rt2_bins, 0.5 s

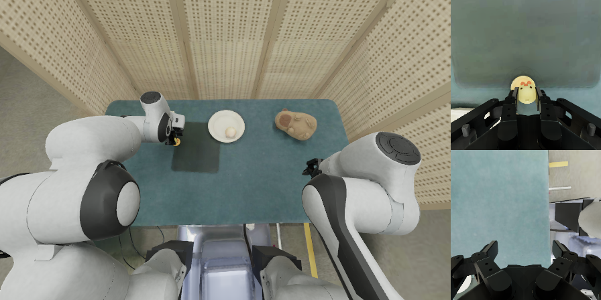R 322 -260 292, -3 1 -100, -100 1 3, 85. L 575 293 56, -2 0 -100, -100 -3 2, 25. Camera 199 27 880, 38 0 -93, 6 -100 3

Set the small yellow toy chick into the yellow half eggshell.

0 128 128 128 128 128 128 0 128 128 122 128 128 128 255
